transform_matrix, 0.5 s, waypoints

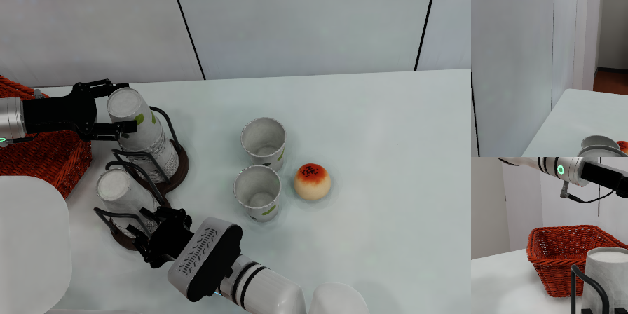R 280 71 97, 49 83 -26, 86 -50 0, 24. L 420 91 194, 31 -89 -34, -94 -33 0, 62. Camera 5 -195 806, 47 16 -87, 7 -99 -15
right matrix: 0.129 0.864 0.487 0.280 0.226 -0.504 0.834 0.071 0.966 0.003 -0.260 0.097; gripper: 0.024
left matrix: 0.112 -0.944 0.309 0.420 -0.326 -0.329 -0.886 0.091 0.939 -0.002 -0.344 0.194; gripper: 0.062

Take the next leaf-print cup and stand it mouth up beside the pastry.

right matrix: 0.129 0.863 0.488 0.281 0.228 -0.505 0.833 0.072 0.965 0.003 -0.262 0.096; gripper: 0.000
left matrix: 0.111 -0.944 0.309 0.422 -0.325 -0.329 -0.887 0.089 0.939 -0.002 -0.344 0.194; gripper: 0.006
